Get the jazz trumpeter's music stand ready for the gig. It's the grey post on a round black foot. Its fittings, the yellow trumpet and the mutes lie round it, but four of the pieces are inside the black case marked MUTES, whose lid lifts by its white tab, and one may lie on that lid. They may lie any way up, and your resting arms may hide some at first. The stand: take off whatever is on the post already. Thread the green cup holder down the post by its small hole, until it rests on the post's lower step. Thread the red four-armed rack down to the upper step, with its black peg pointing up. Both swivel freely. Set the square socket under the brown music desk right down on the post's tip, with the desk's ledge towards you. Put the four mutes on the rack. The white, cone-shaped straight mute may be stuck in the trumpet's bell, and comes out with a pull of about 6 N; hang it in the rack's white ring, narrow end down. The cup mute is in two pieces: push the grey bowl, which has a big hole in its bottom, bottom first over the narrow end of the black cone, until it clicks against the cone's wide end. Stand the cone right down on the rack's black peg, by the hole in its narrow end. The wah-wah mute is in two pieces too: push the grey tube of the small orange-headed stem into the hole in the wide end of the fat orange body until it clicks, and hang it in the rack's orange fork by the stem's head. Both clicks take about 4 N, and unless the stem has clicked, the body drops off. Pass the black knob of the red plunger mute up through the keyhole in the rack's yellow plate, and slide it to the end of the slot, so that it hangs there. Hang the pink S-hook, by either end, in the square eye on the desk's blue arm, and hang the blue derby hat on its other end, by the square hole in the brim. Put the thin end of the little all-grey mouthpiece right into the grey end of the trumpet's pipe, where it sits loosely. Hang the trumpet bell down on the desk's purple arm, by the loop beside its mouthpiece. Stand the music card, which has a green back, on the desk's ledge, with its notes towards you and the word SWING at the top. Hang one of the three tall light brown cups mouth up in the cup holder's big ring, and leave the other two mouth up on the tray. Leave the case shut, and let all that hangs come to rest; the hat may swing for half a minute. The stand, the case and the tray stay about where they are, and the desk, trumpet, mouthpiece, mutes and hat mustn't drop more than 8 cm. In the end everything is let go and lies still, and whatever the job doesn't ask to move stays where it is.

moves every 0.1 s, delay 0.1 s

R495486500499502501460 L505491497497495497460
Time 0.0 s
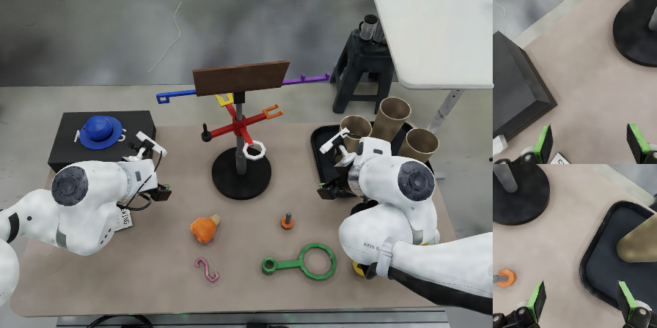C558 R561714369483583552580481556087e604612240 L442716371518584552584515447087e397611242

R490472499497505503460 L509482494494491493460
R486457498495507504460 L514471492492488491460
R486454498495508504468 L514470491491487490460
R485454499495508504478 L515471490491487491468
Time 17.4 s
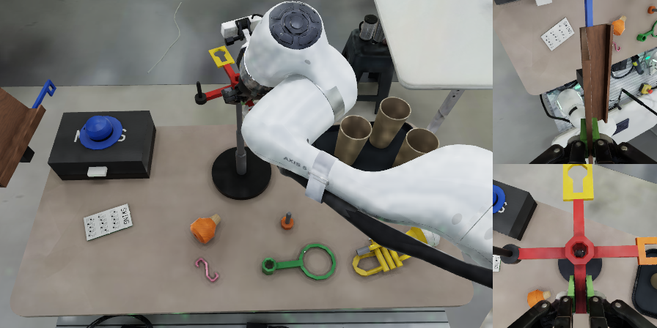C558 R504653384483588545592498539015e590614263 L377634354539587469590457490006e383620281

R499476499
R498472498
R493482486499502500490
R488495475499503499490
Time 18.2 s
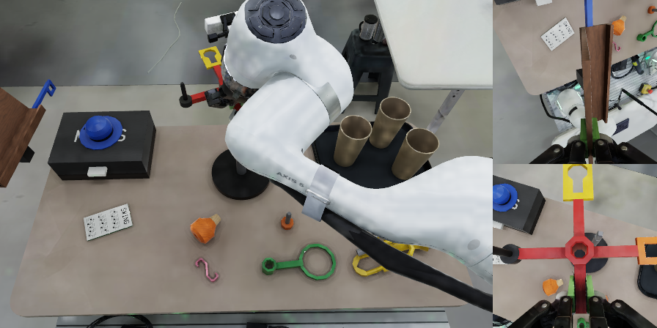C558 R497644371485589544594499534015e590614260 L377634354539587469590457490006e383620281

R480516480500503500490
R480517482500503500490
R480521486500503500490
R479523488
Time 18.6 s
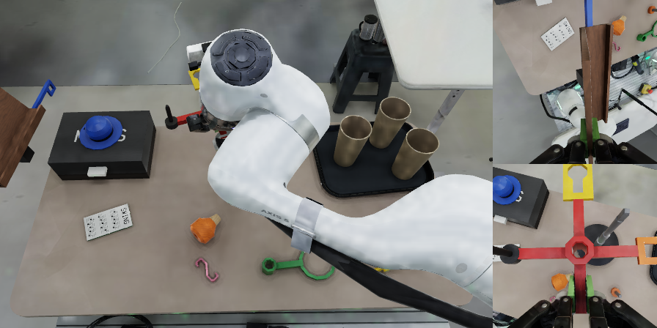C558 R489652362487589543595499531015e589614258 L377634354539587469590457490006e383620281

R479524493500502500490
R480525494
R480526496501502500490
R481527497
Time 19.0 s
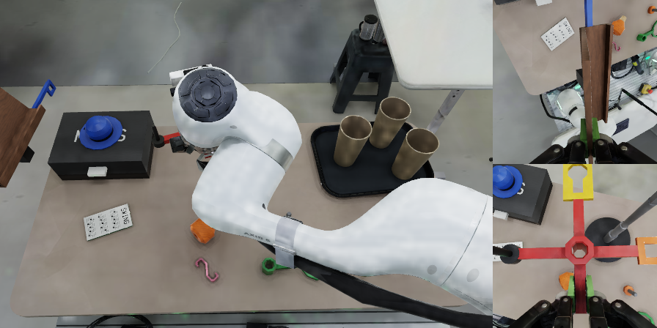C558 R481662358489589543596499528015e586615261 L377634354539587469590457490006e383620281

R482527499
R482527500500501501490
R482528501
R482528501501501500490
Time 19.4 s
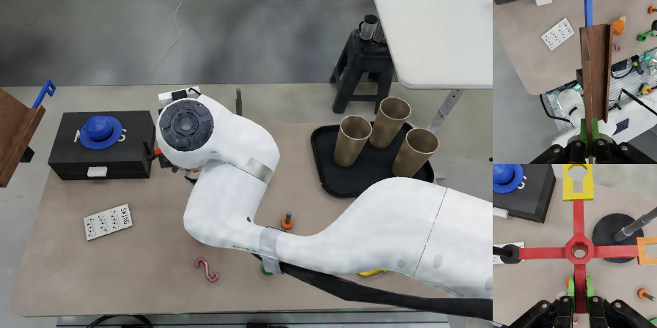C558 R473674357489589543596499527015e583617265 L377634354539587469590457490006e383620281

R483529502
R484528503
R485528505
R485529505501501501490
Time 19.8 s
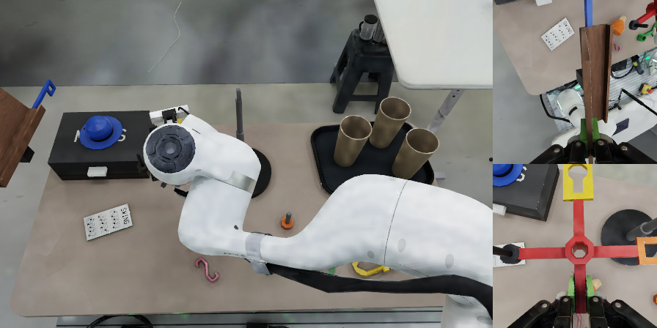C558 R467687358490589544597499526015e578620271 L377634354539587469590457490006e383620281

R485529505
R485529505
R486529506502500500490
R486529507
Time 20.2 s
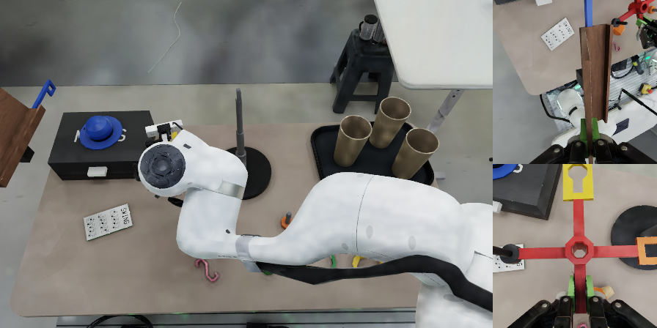C558 R461700359489589545597499525015e574624277 L377634354539587469590457490006e383620281

R486530506
R487529507
R487529507
R487529507501500501490
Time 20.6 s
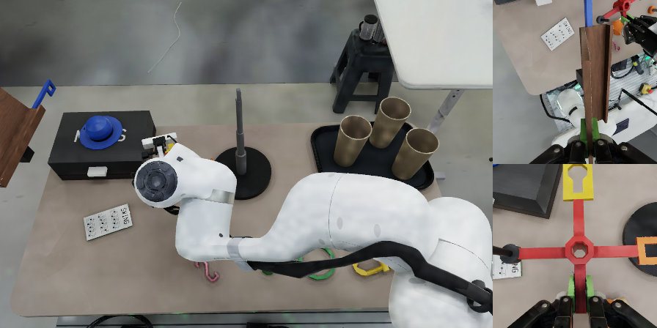C558 R456713361490589545597499525015e568629283 L377634354539587469590457490006e383620281

R487529508
R489528508
R493517505502500501490
R494513504
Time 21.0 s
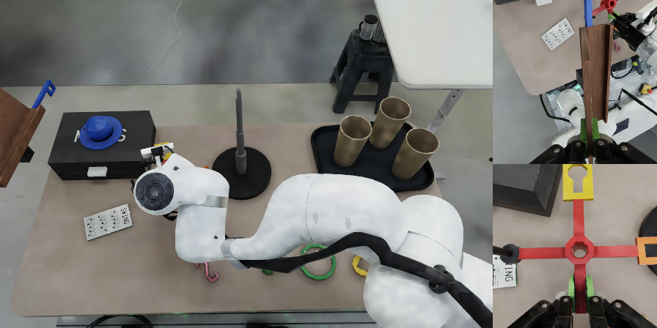C558 R452726364489588546597499525015e563636287 L377634354539587469590457490006e383620281

R495513502
R495517503
R495513504
R497508502
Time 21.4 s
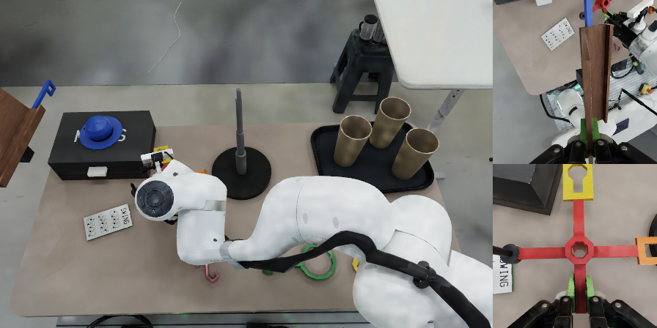C558 R450732365488588547597499525015e561638289 L377634354539587469590457490006e383620281

R498506500
R498507500
R499507501
R499507501
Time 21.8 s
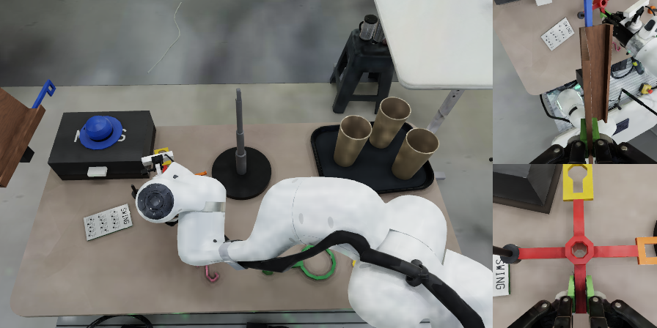C558 R450734365489588547597499525015e560640289 L377634354539587469590457490006e383620281

R499507500
R498505500
R498502500
hold
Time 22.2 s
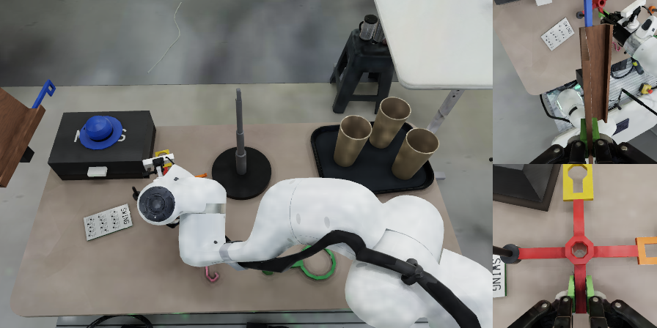C558 R450737365488588547597499525015e559641290 L377634354539587469590457490006e383620281

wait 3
R500505501501501500490
R500509500
R499509499502501500490
R500506500
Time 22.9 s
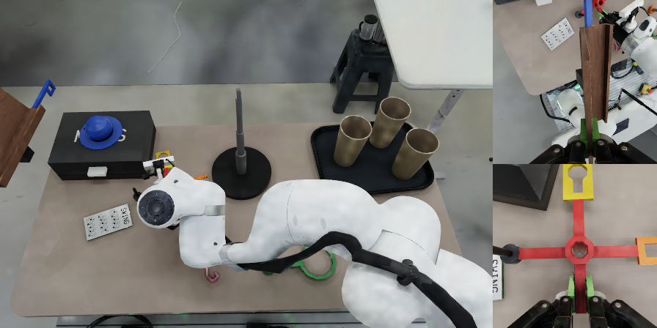C558 R450739365489587548597499524015e558641290 L377634354539587469590457490006e383620281

R501505500
R501507500
R500507500
R499506500
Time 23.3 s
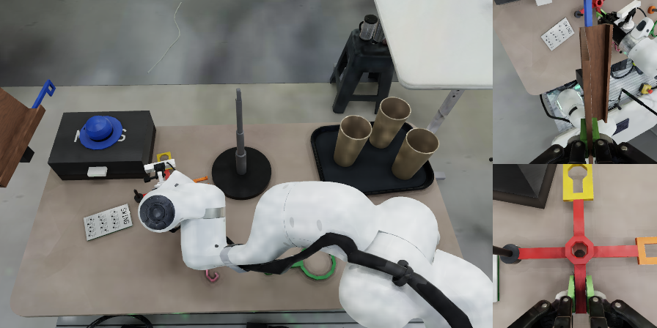C558 R450742365489587549597499524015e557642290 L377634354539587469590457490006e383620281

R499503500
hold
R500500500500500500519
R500500500500500500519
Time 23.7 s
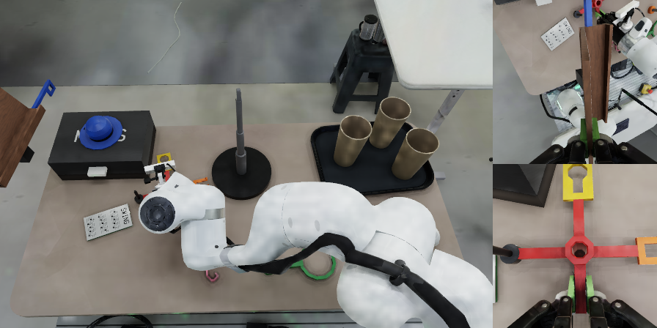C558 R450743365489586549597499524015e557643290 L377634354539587469590457490006e383620281

R500500500500500500519
R501500500499500500510
hold
hold
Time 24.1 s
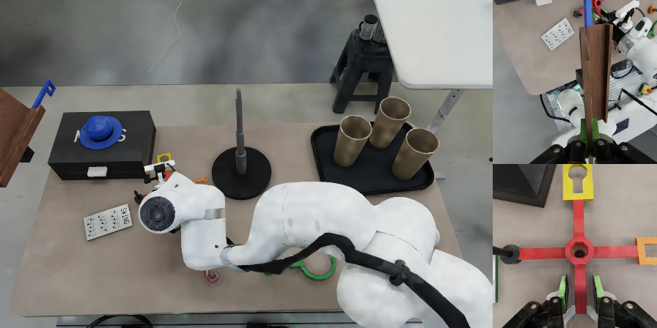C558 R450743365489587549597499524034e557643290 L377634354539587469590457490006e383620281

hold
hold
hold
hold
hold
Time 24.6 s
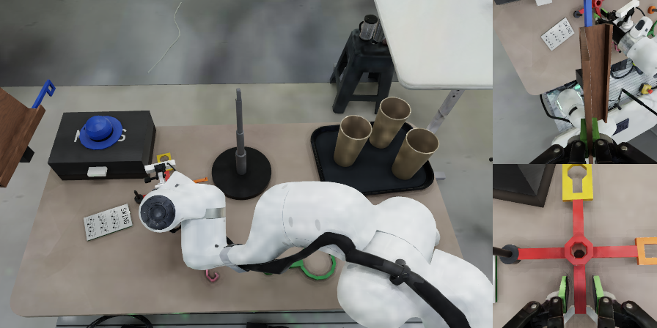C558 R450743365489587548597499524033e558642290 L377634354539587469590457490006e383620281

hold
R501491494
R503482489
R509470481500497499500
R514466477500494498500
R520472477499490498500
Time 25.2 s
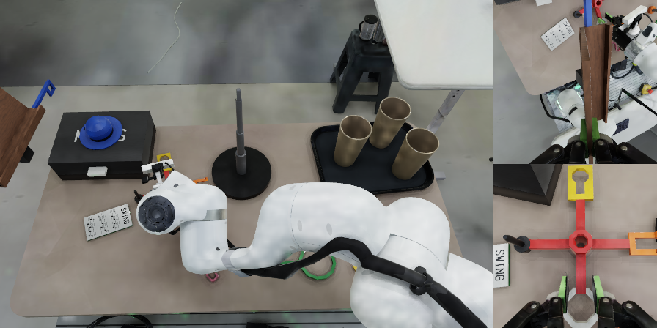C558 R451734360488587548596498527033e561637286 L377634354539587469590457490006e383620281

R523479479498486497500
R526486481497485496500
R526485481497486496500
R526487480497487496500
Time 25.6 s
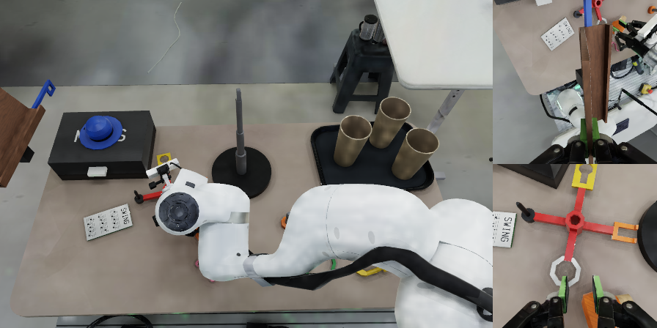C558 R461725352484589543589494546033e572626279 L377634354539587469590457490006e383620281

R527489481497487496500
R529492483497486495500
R529493482497486495500
R531495483497487495500
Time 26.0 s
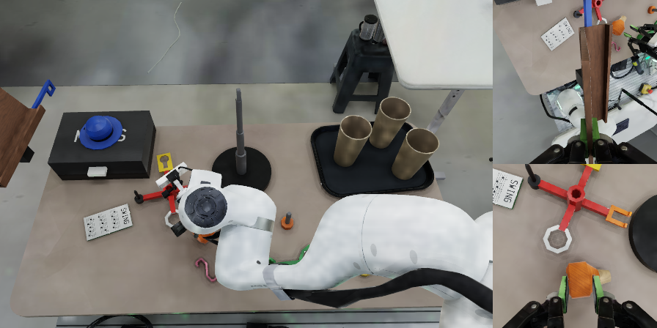C558 R472720344482592536577490563033e580619270 L377634354539587469590457490006e383620281

R531497484497487494500
R531498485497487494500
R530499485497487495500
R531500486498488497500
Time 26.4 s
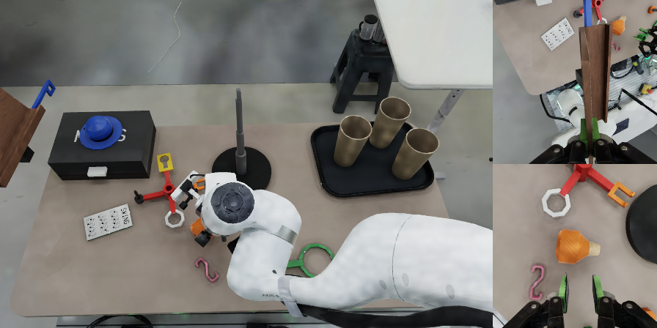C558 R486719337484595528559486580033e587614258 L377634354539587469590457490006e383620281

R532501487499488499500
R532503488500488504500
R532504488500489507500
R532505488501488507500
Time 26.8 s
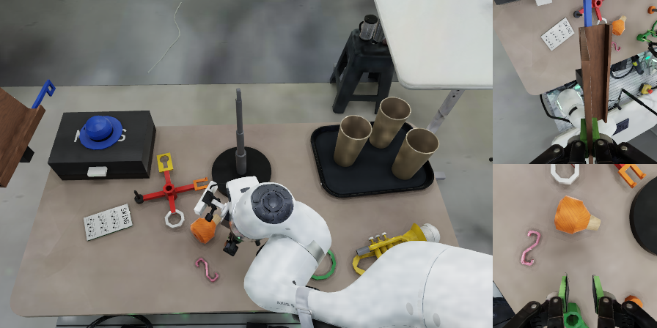C558 R498720333479595524546488588033e592612247 L377634354539587469590457490006e383620281

R530504488501488506500
R530505489500489506500
R531506490499488506500
R531507491499488506500
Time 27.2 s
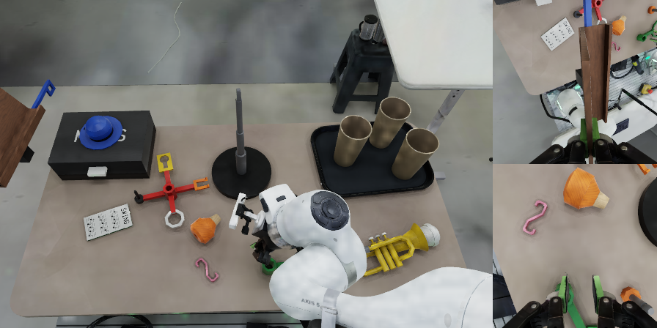C558 R511723328467592520531490595033e601612238 L377634354539587469590457490006e383620281

R530507491499489506500
R531508491499488505500
R531507491498488505500
R531507493497488505500
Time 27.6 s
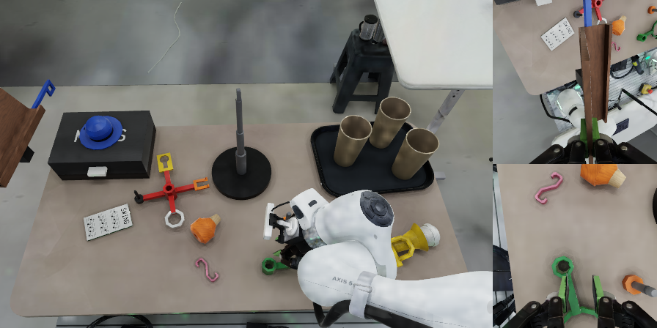C558 R525726325458590512514493599033e610612236 L377634354539587469590457490006e383620281

R529508494498488505500
R517505496499493503500
R514504497498495503500
R514504496498493503500
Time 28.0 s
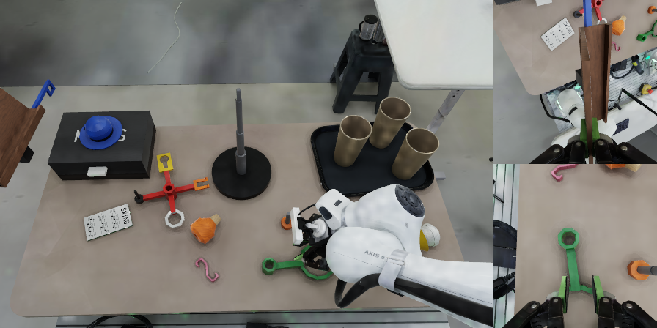C558 R535729323452588504501496600033e617613235 L377634354539587469590457490006e383620281

R520505498497493503500
R512502498498495502500
R503505498499497501500
R498508499
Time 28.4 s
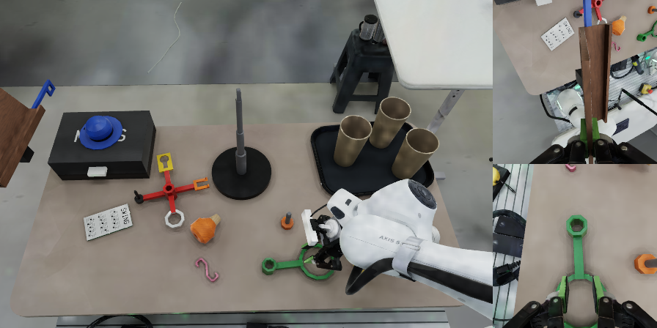C558 R541731322449586497492499600033e619614236 L377634354539587469590457490006e383620281

R497510500
R497509501500499500500
R498507500
R498507500
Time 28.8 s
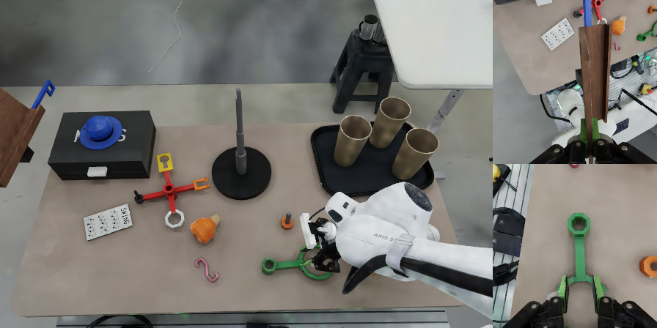C558 R540734322449586496491499600033e618613239 L377634354539587469590457490006e383620281

R498507500500499501500
R499505500
R500502501e494499502
Re495499499
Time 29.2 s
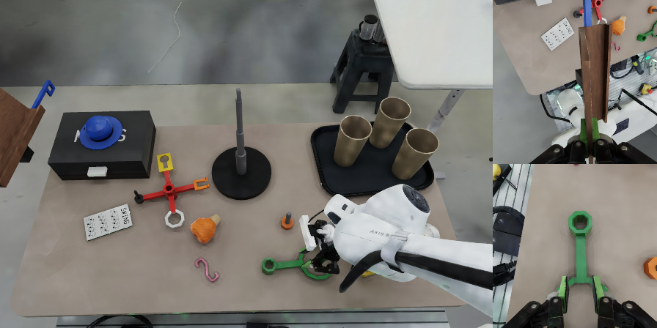C558 R540737322449586495490499599033e616613241 L377634354539587469590457490006e383620281

hold
hold
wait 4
R495508500
R491514500
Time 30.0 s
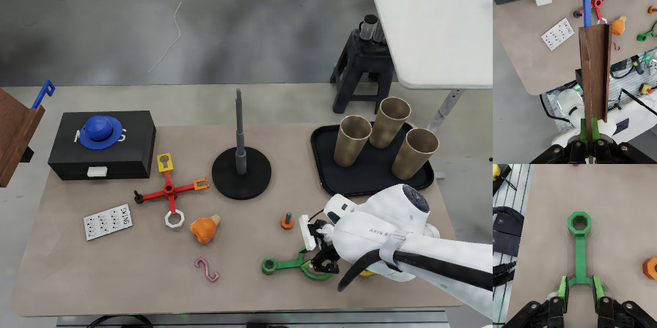C558 R539737321448586495489499599033e615612241 L377634354539587469590457490006e383620281

R491517501
R495508501
R497504500
R496505500
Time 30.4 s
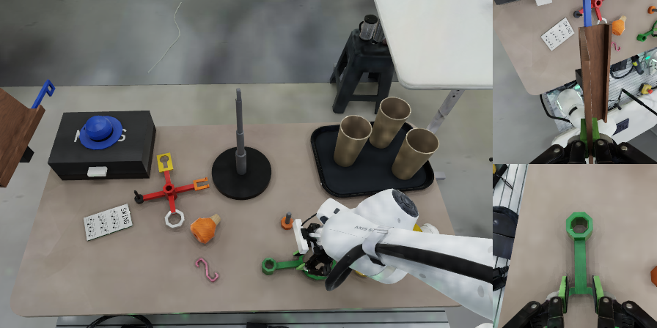C558 R536742321449586495489500599033e611612247 L377634354539587469590457490006e383620281

R495508499
R496507500
R496505501
R497506501
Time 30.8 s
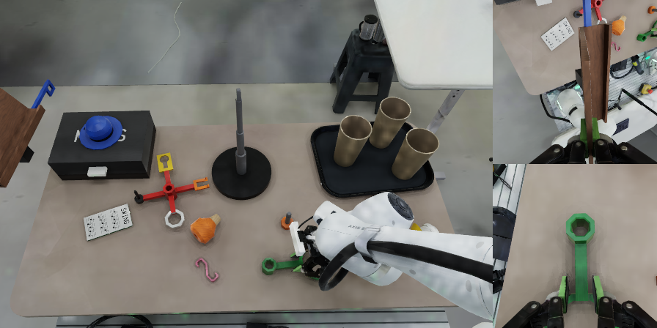C558 R535745321449586495489499599033e608612249 L377634354539587469590457490006e383620281

R497506500
R498503500
hold
R500500501500500499467
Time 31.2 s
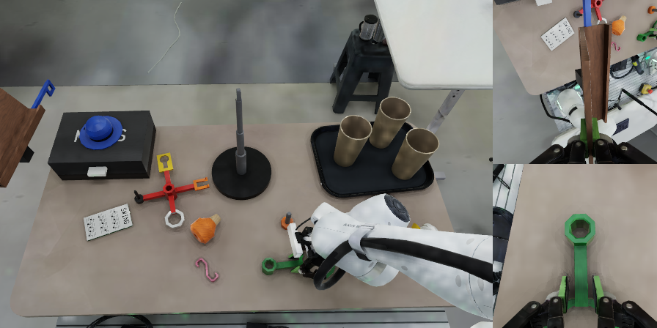C558 R534746321449586495489499599033e606612251 L377634354539587469590457490006e383620281

R500500500500500499467
R500500500500501499470
R500500500500501500480
R500500500500500500484
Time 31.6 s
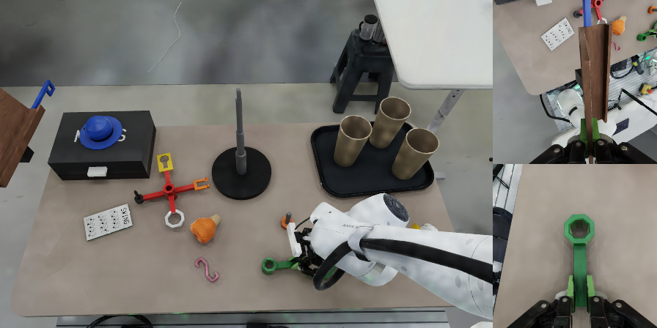C558 R534746321449586495490500600016e606612251 L377634354539587469590457490006e383620281

R500500500500500500484
R500500500500500500484
R500490500
R500480500
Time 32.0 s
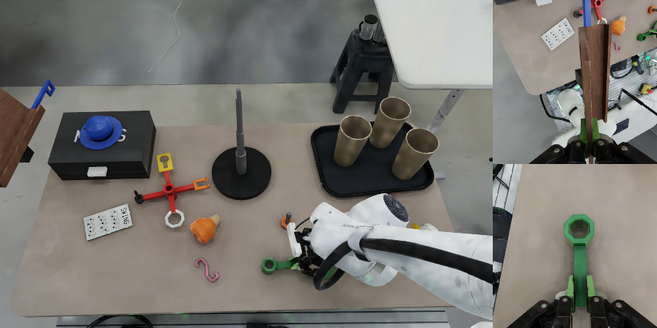C558 R534746321449586495490499599016e607612250 L377634354539587469590457490006e383620281

R499463502500502500490
R499455504500503500490
R494450511501507500490
R490449517502511500490
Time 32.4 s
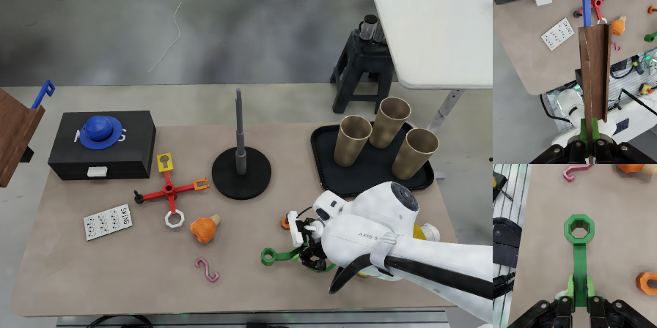C558 R533730323449586498494498600016e615612240 L377634354539587469590457490006e383620281

R488450520502512499490
R489450519501512499490
R491449520501513500490
R490449519502514500490
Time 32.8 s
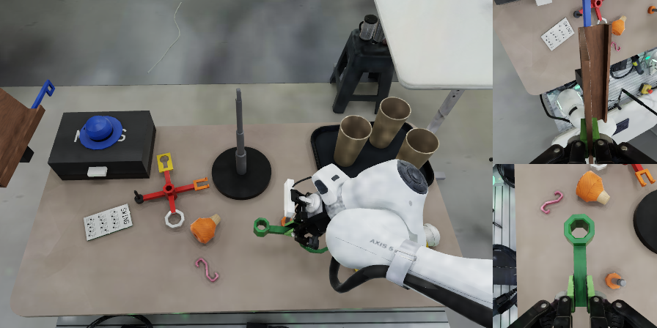C558 R528709332449585510513495599016e617614230 L377634354539587469590457490006e383620281

R490450518502514500490
R490450519501514500490
R490451522500515500490
R489451523500517500490
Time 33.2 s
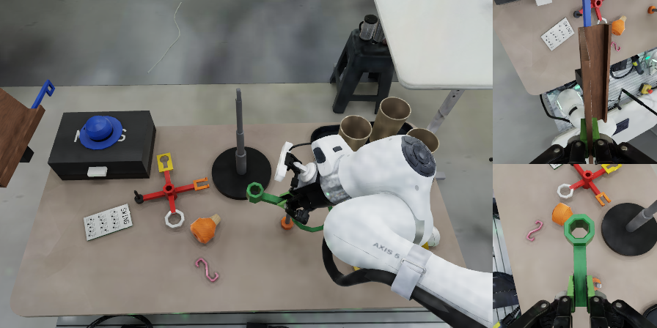C558 R523687340452584523534493594016e614615225 L377634354539587469590457490006e383620281

R488452524500518500490
R488453525500518501490
R488456527499518501490
R488460528499518500490
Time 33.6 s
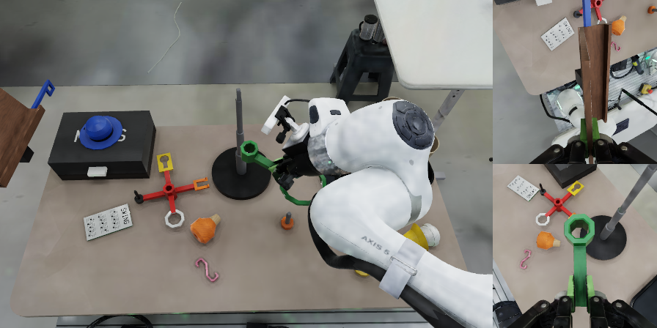C558 R518667350458583536558494582016e607614226 L377634354539587469590457490006e383620281

R488466528498518500490
R488469527498517500490
R489475527498515500490
R489479527498514500490
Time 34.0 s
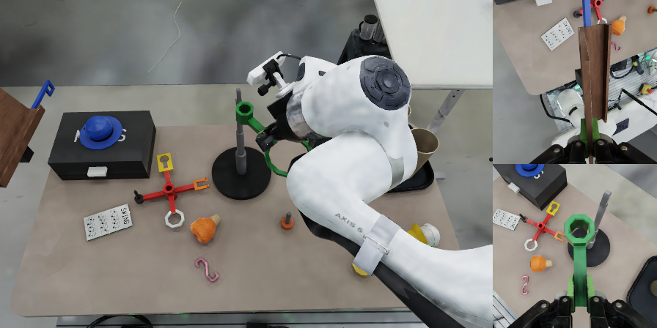C558 R513653361467584543576497564016e599612234 L377634354539587469590457490006e383620281

R490483528497514500490
R490485526498513499490
R493490517499508499490
R494495514499506500490
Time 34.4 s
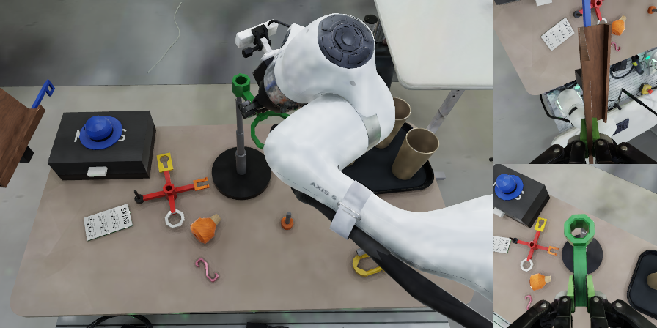C558 R509647372476585546587498549016e594612246 L377634354539587469590457490006e383620281

R496497514498506500490
R495497516498506500490
R496498511499505500490
R499501504
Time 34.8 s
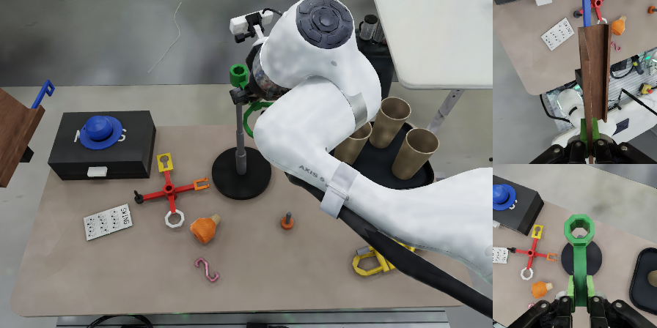C558 R507646377479586546591500542016e593612253 L377634354539587469590457490006e383620281

R499505500
R500508501
R500507502
R501506502
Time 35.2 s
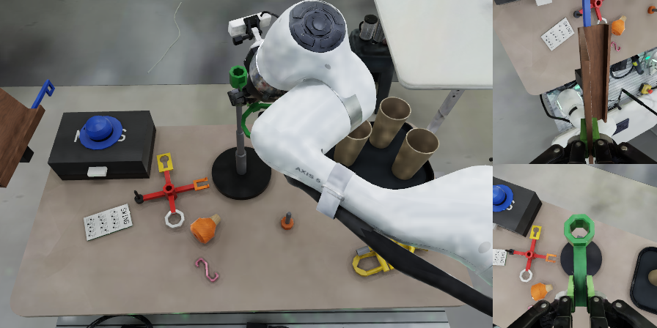C558 R507648378480586546591499541016e592613254 L377634354539587469590457490006e383620281

R501506501
R501504501
hold
R501498500
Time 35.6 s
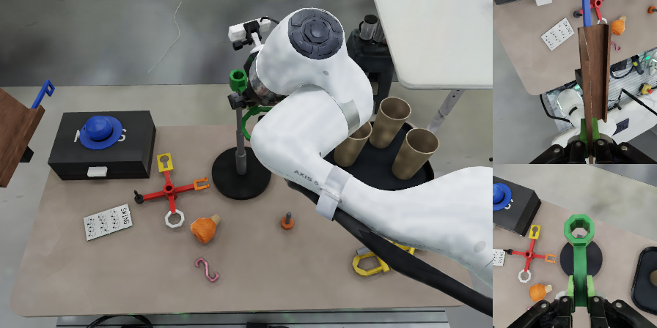C558 R507651378480586546591500541016e592613254 L377634354539587469590457490006e383620281

R501498500
hold
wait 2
R499506500
R498512500499500499490
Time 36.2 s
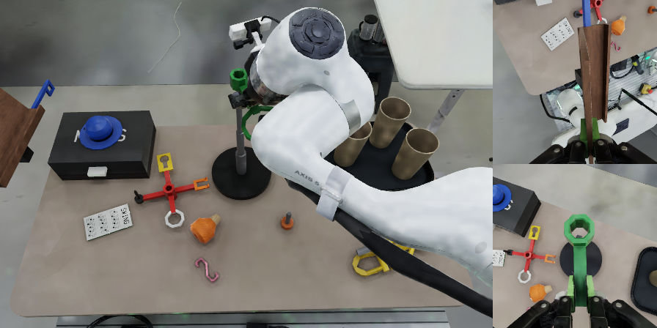C558 R507651378480586546592499540016e592613254 L377634354539587469590457490006e383620281

R498517500
R498516501
R499518501
R500521500
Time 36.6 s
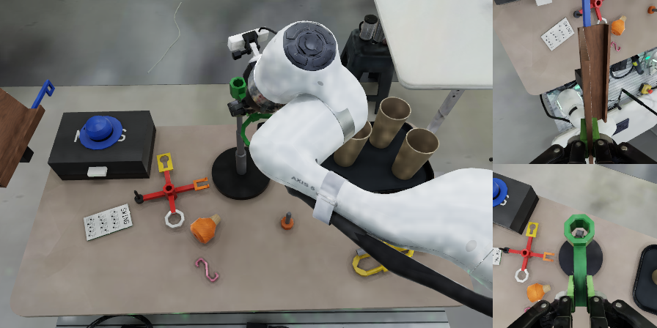C558 R506657378481587546591499540016e592613254 L377634354539587469590457490006e383620281

R500527500
R500531500
R500533500
R499532501
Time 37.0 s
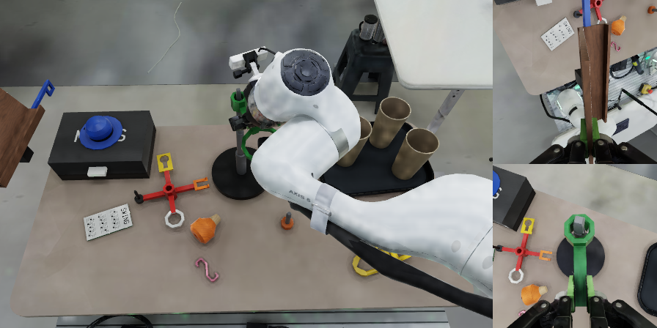C558 R507669378481587546591499540016e592613255 L377634354539587469590457490006e383620281

R499532501
R499533502
R499529501
R499524501
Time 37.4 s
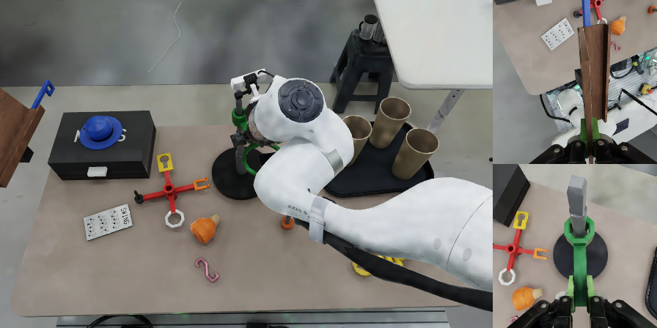C558 R507683378481587546591499540016e592613256 L377634354539587469590457490006e383620281

R499517501
R499514501
R499511501
R499509500
